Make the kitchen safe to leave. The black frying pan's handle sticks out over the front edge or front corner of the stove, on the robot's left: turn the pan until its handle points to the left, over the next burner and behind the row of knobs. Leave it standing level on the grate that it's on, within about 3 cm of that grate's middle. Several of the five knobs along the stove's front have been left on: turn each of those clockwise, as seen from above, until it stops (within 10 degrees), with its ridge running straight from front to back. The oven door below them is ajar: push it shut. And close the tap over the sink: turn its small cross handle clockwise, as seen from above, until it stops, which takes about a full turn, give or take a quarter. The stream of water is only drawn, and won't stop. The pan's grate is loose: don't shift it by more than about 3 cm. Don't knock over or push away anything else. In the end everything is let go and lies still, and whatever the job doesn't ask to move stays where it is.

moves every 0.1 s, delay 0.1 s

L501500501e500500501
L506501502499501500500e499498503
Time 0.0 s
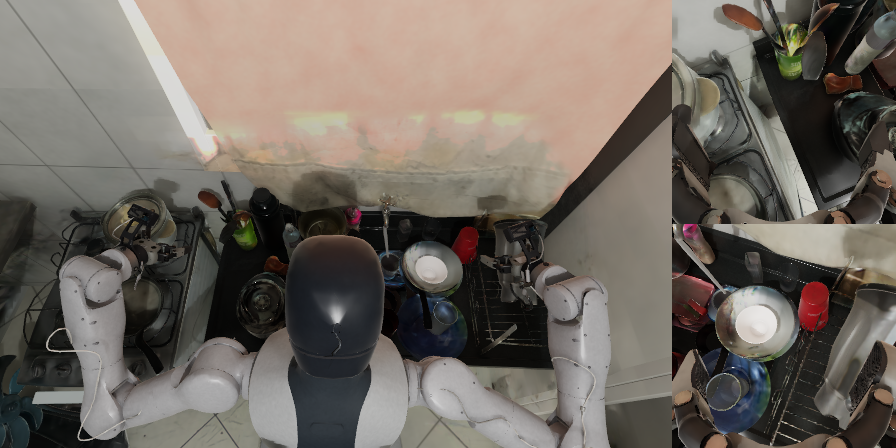C558 R606727368472559576594499534121e617722248 L380724373531559575592501461121e366737266

L512503505498503499500e497496507
L518505507496505499500e496494510
L523507509495506498500e495491513
L527508509494507499500e494489516
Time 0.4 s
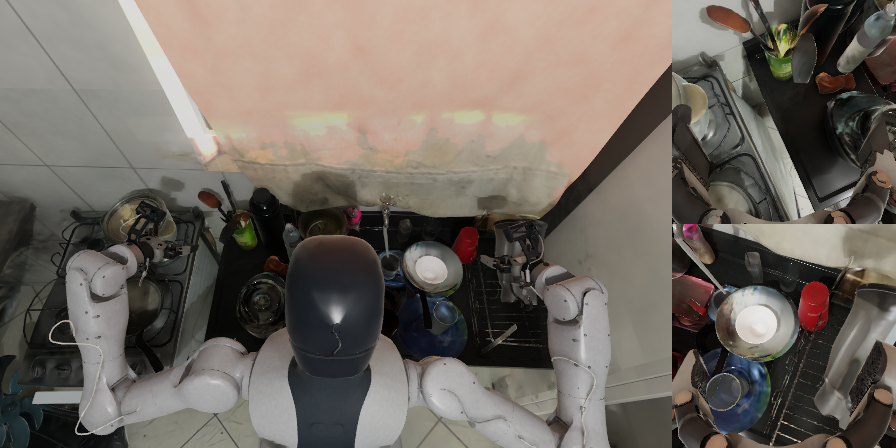C558 R606727368472559576594499534121e617722248 L387726375536562570590498456121e364735270

L530510508492507499500e494487518
L532512507490507499500e493484519
L532515506489507500500e494481519
L531518503488507502500e494478519
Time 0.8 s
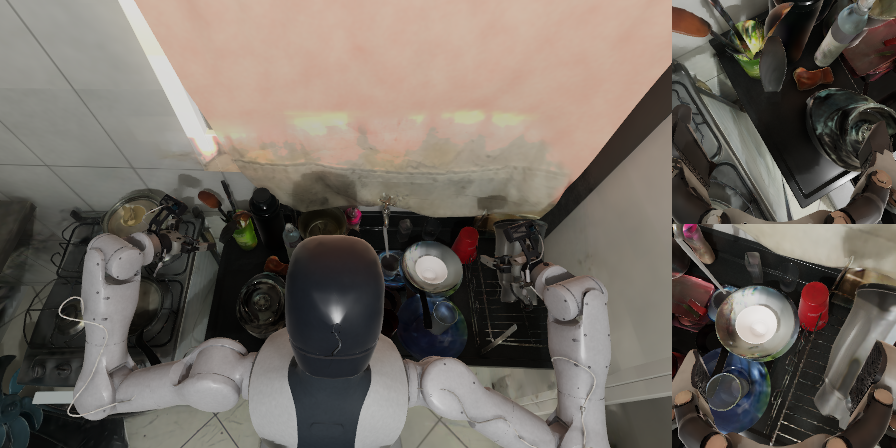C558 R606727368472559576594499534121e617722248 L399731378544569558585490448121e362729277

L528519501487506503500e495475518
L523521498486504503500e496473517
L516523495485501504500e497470515
L509525492484499506500e498468513
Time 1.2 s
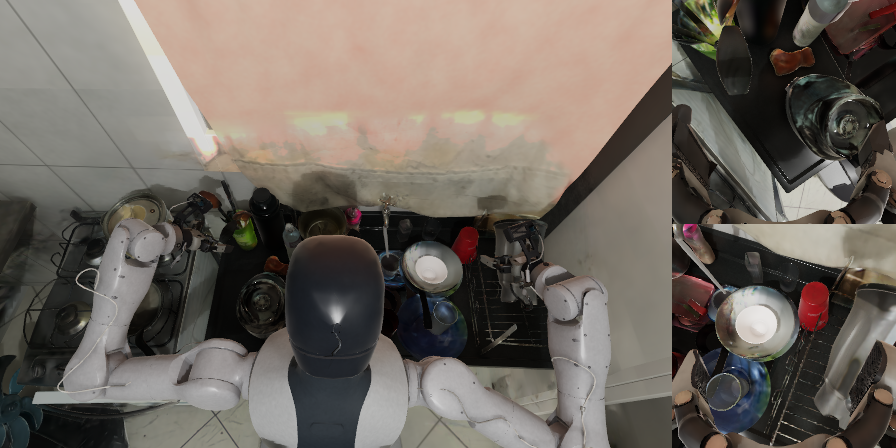C558 R606727368472559576594499534121e617722248 L409740378544580540583482447121e360718283

L502525490483498507500e499465511
L493525487483495508500e500464507
L483524485483491509500e502465503
L476523481483489509500e503464499
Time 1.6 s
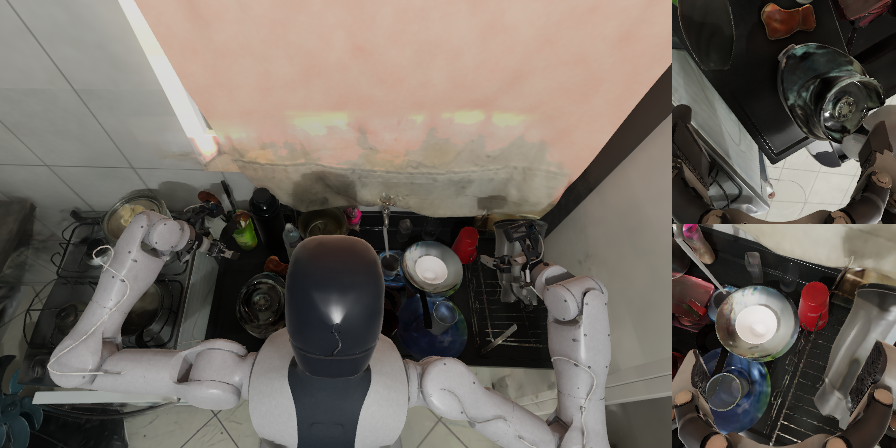C558 R606727368472559576594499534121e617722248 L408750373534591522587478457121e360704286

L464520478483485510500e505460493
L457515476485483510500e506462489
L454511474486481509500e508465486
L451508471487479509500e509468483
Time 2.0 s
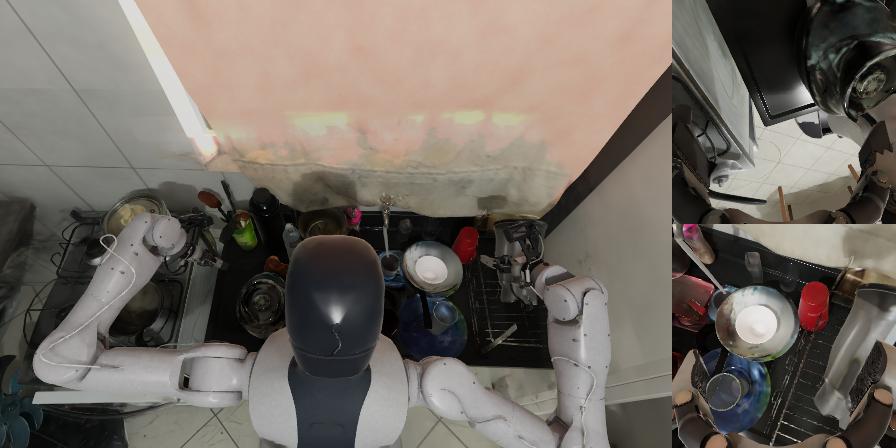C558 R606727368472559576594499534121e617722248 L393757362519598506597482483121e362691282

L448505467488477508500e510470479
L449502463490476507500e511473476
L449499461491475506500e512476474
L453497459492474505500e512479473
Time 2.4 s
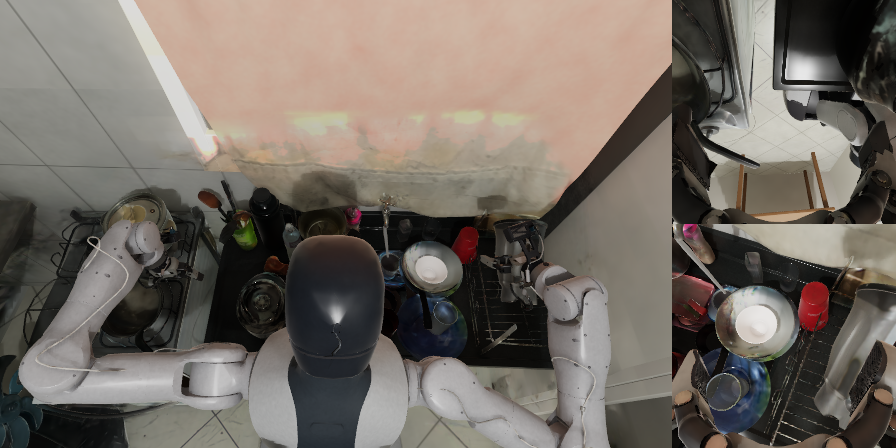C558 R606727368472559576594499534121e617722248 L375758350511599496599490514121e366681275

L456496457493474504500e513483473
L461496457495475503500e513486472
L466496457496476502500e513488473
L471497459497478501500e512491475
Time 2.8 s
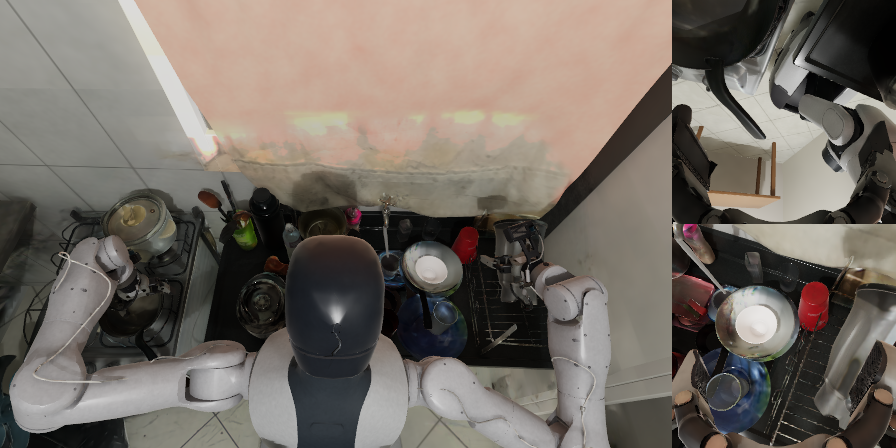C558 R606727368472559576594499534121e617722248 L358757330508599490586498551121e372674264

L476498462497480500500e511494478
L481498466498482500500e510496480
L485499470499485499500e509497483
L489499476499488499500e507498486
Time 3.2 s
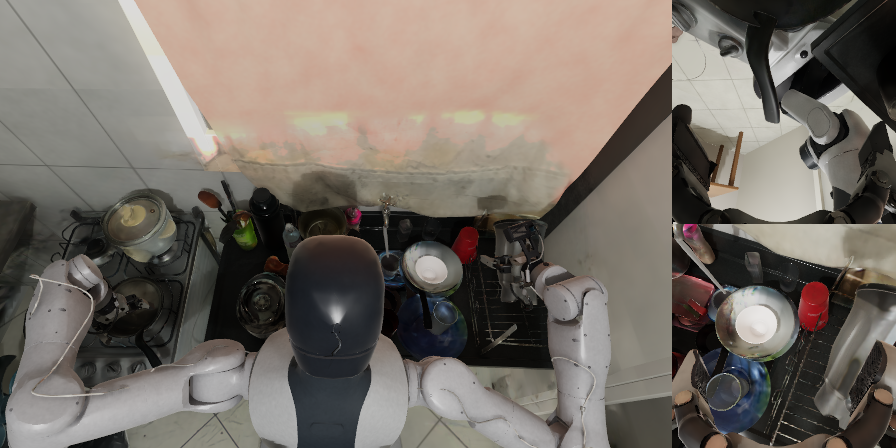C558 R606727368472559576594499534121e617722248 L351756316512599489570499571121e376671256

L492500483499491500500e505499490
L496500490500494500500e503499494
L499500496e502499497
hold
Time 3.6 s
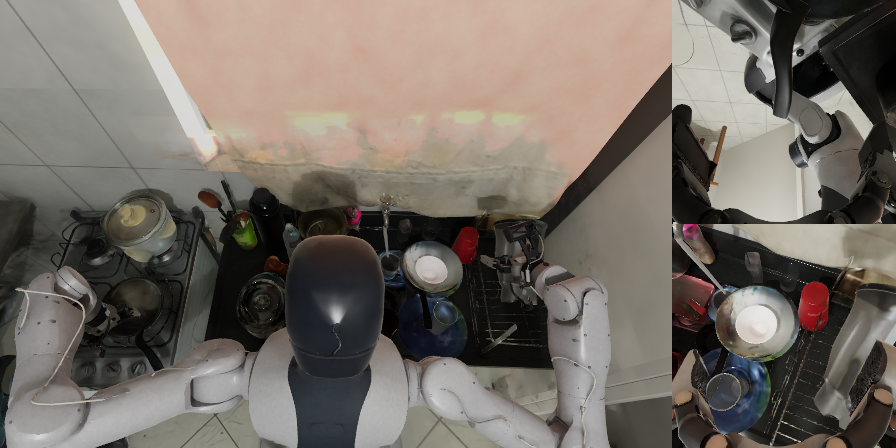C558 R606727368472559576594499534121e617722248 L348756311513599490564500577121e378671253

hold
hold
hold
L501513499500500500460
L502527498500501499460
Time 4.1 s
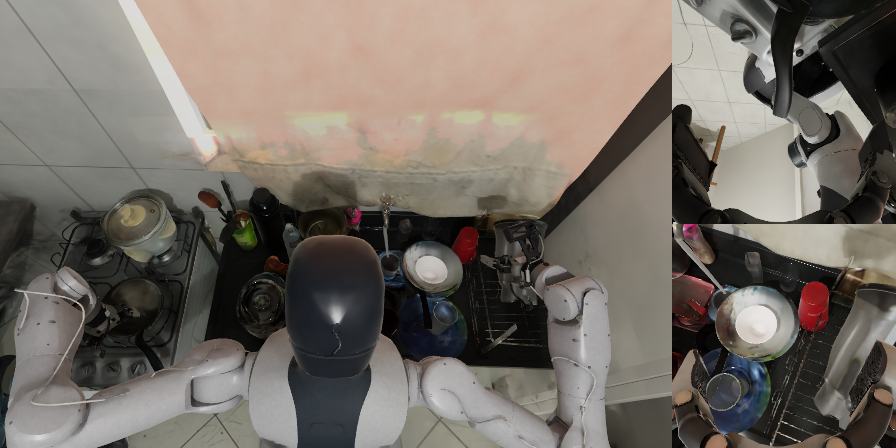C558 R606727368472559576594499534121e617722248 L348758311512599490563500577109e377671254

L504541497499501499460e493502511
L504547497499501499476e491504514
L505545495498501499488
L504540497
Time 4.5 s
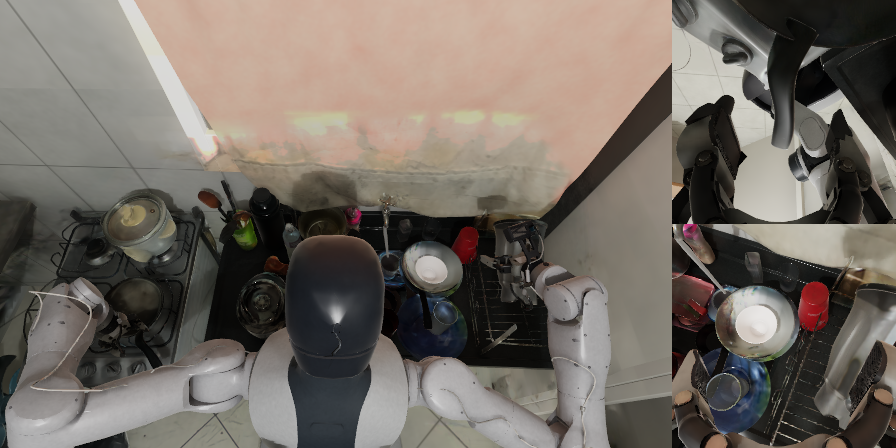C558 R606727368472559576594499534121e617722248 L349775311513599490564499577067e374673257

L502528498
L501520498
L500510499
L500504500
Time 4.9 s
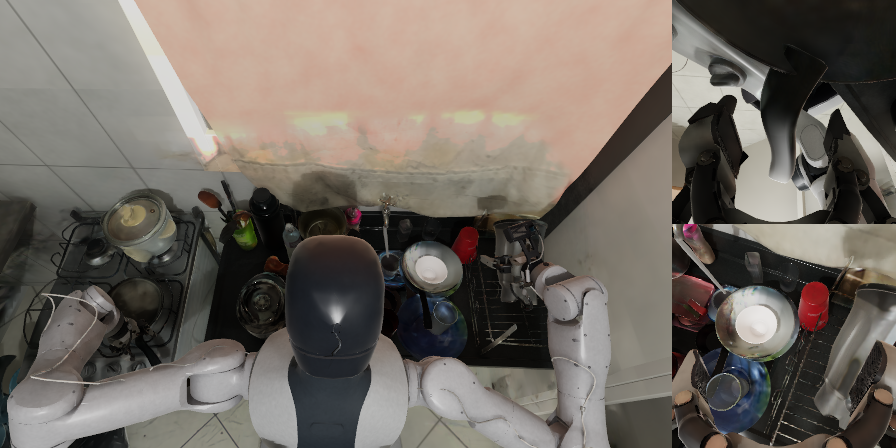C558 R606727368472559576594499534121e617722248 L350783310513599490564500576066e372676259

hold
hold
L499500500500500500460
L499500500500500500460
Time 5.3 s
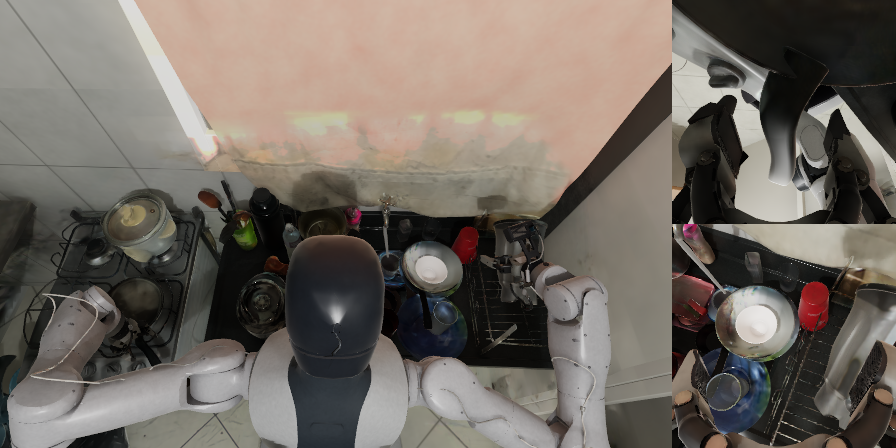C558 R606727368472559576594499534121e617722248 L350783310513599490564500577054e371676259

L500500500500500500460
L501501500500500500465
L501501500500500500473
L500500500500500500473
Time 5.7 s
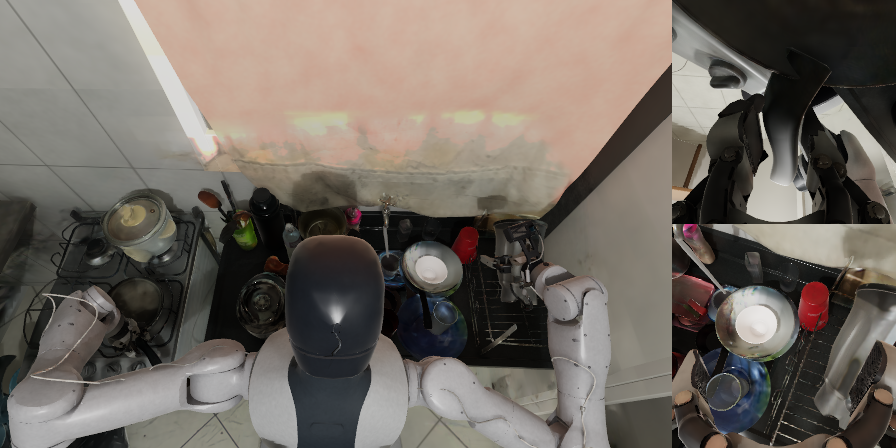C558 R606727368472559576594499534121e617722248 L350783310513599490564500577028e372676259

L500500500500500500473
L501496500
L500491500
L493491497500506500490
L486494495501511500490
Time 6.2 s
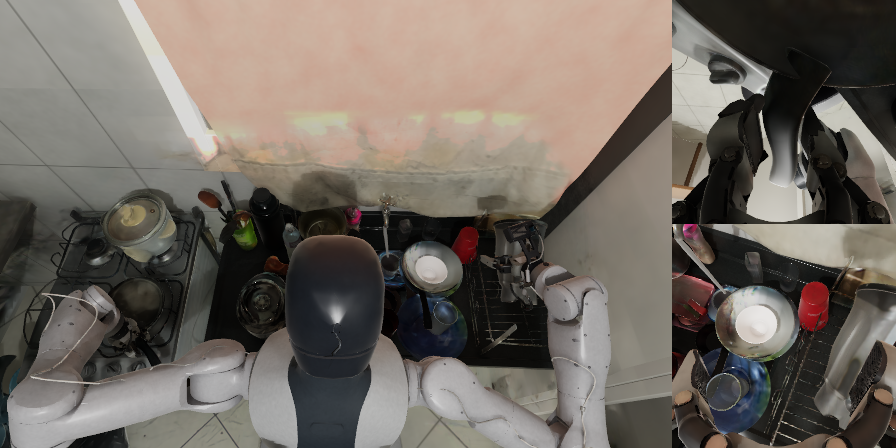C558 R606727368472559576594499534121e617722248 L349781310513598489567499574028e372676259

L475496492500518500490
L468498491500524501490
L464499493500526501490
L465499496500525500490
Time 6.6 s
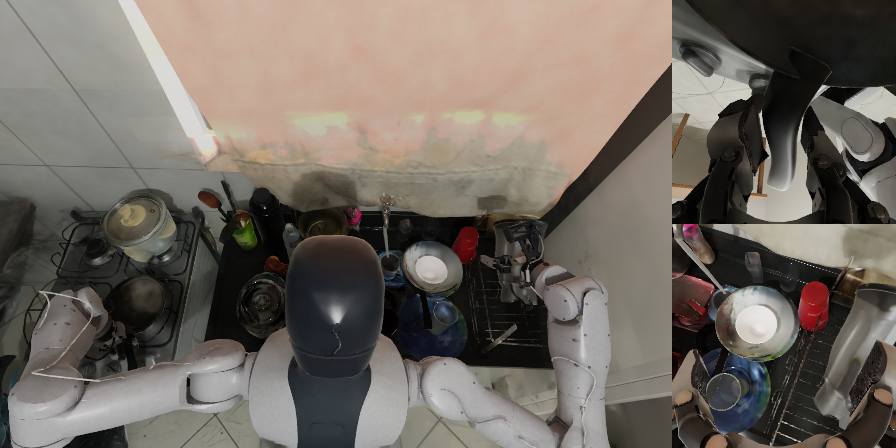C558 R606727368472559576594499534121e617722248 L339781306509599486588499548027e371677261

L464499500500525501490
L464499503500526501490
L465499507500526500490
L465499511501525500490e492510516
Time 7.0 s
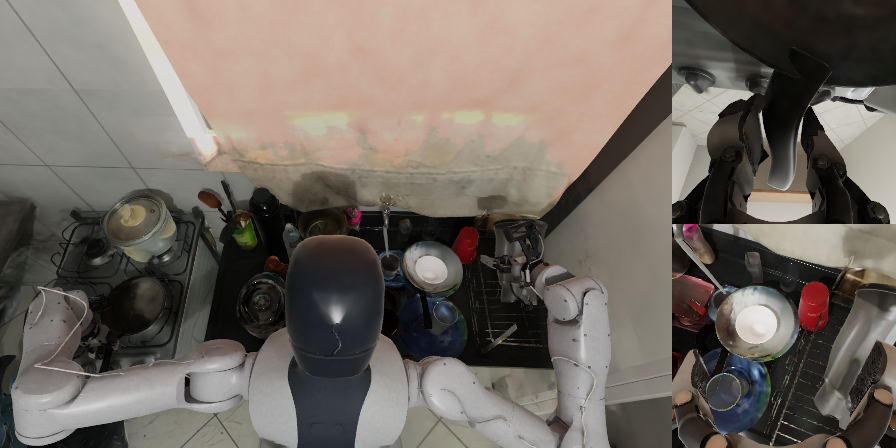C558 R606727368472559576594499534121e617722248 L324781306503598483599499511027e367681265

L467499515501526500490e492512516
L468499517501526501490
L470499521501526501490
L472499524501526500490
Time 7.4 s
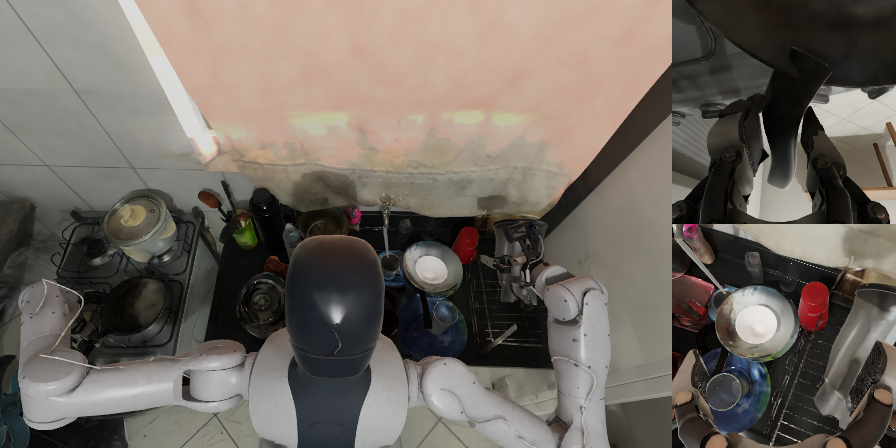C558 R606727368472559576594499534121e617722248 L313781311497598483597499476027e365685270

L477500528502525503490
L486498516500514500490
L483497513497519499490e529464596
L477496522496528500490e523485589
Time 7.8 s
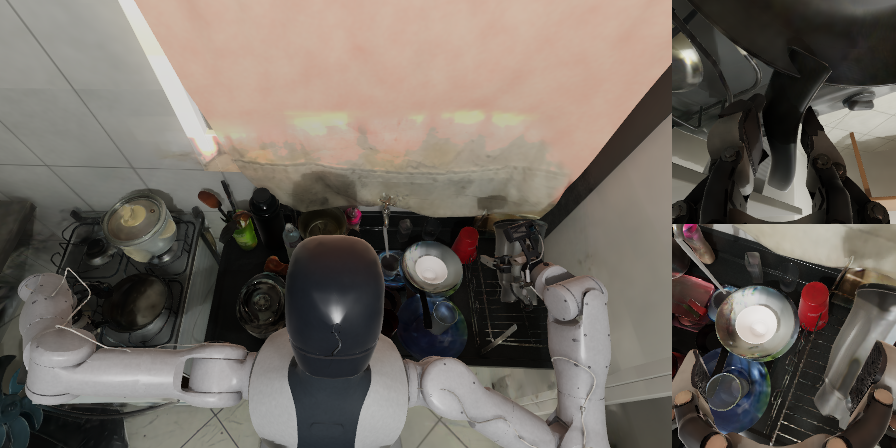C558 R606727368472559576594499534121e617722248 L304781318492599489588502453027e365683284

L479499536495536499490e514506571
L485502544495541498490e507518554
L489503545496541498490e505522543
L493502543496538499490e506520536
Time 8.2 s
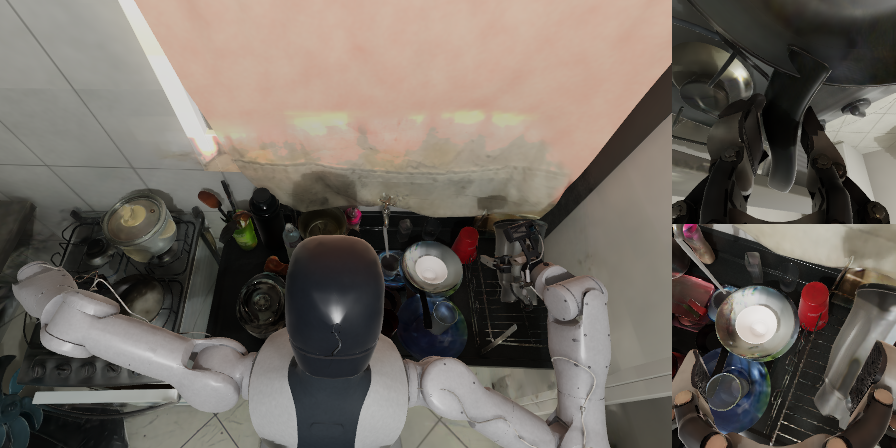C558 R606727368472559576594499534121e617722248 L297781331487599492561502420027e368683302

L495500538497533500490
L497501528499523500490
L499503520499515501490
L500505511499508501490
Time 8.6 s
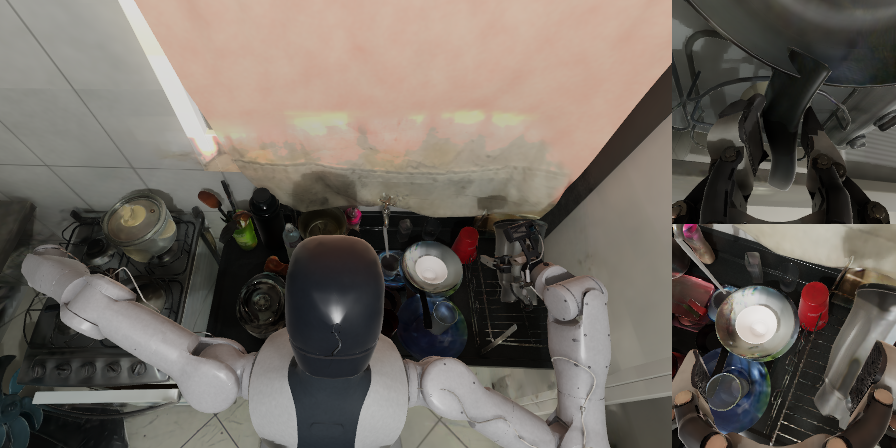C558 R606727368472559576594499534121e617722248 L295781342485599495531500405027e369688310

L501507505
L500504501500500500524
L500502500500500500524e503501505
L500500500500500500520e503499505
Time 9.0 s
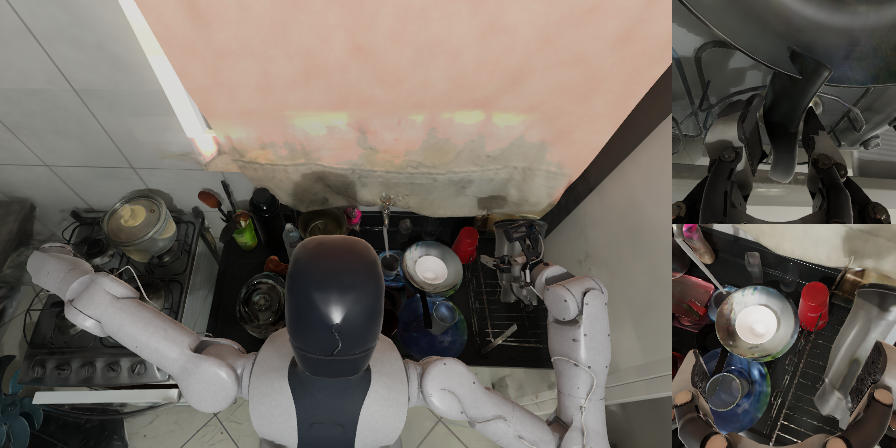C558 R606727368472559576594499534121e617722248 L296784344485599495526500404046e370690312

hold
hold
L500499502
L500499502
hold
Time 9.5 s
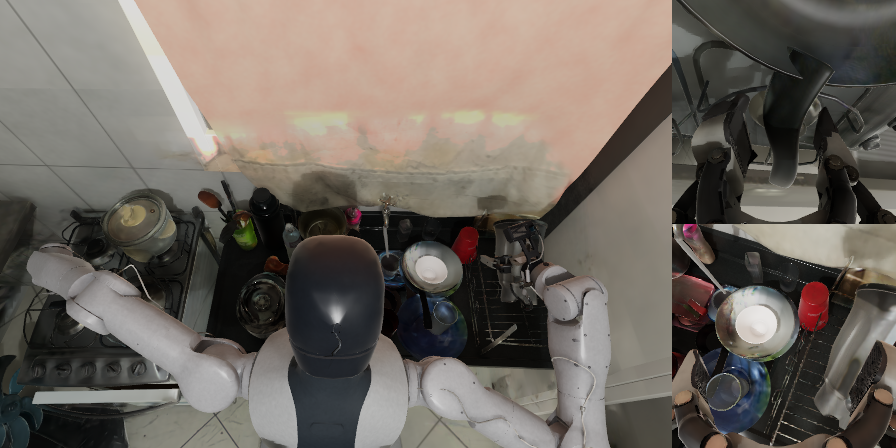C558 R606727368472559576594499534121e617722248 L295783343485599495526499404049e370689313

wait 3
L501485500
L501470499501499500500
L508470490503495499483
L516479479504490498483
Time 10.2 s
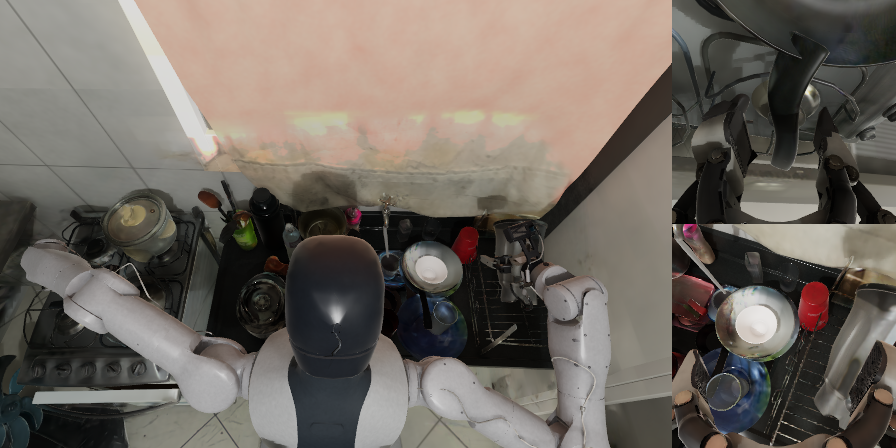C558 R606727368472559576594499534121e617722248 L297775343485599496529501404044e372682310

L529493466506485495488
L537501459509481494500e514458472
L542506453509479493500e517462473
L539505449507479493500
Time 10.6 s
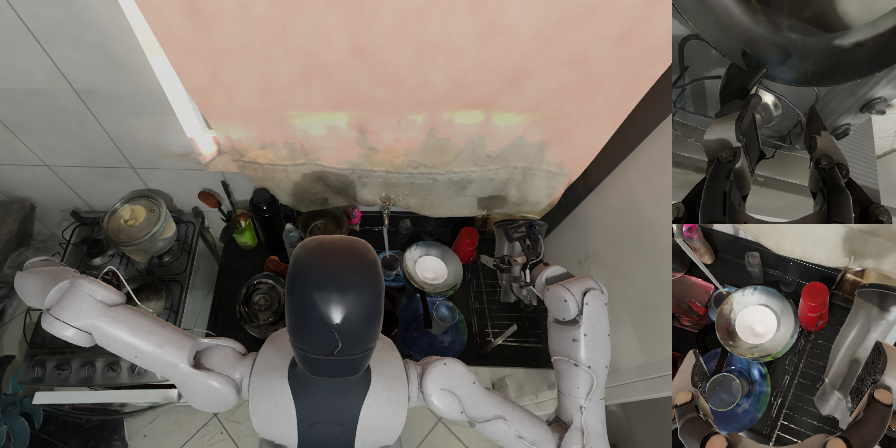C558 R606727368472559576594499534121e617722248 L310774329492600504552508415032e377668300

L540507451508479493500
L539507452509479494500
L537511455508480494500
L534515459507480494500
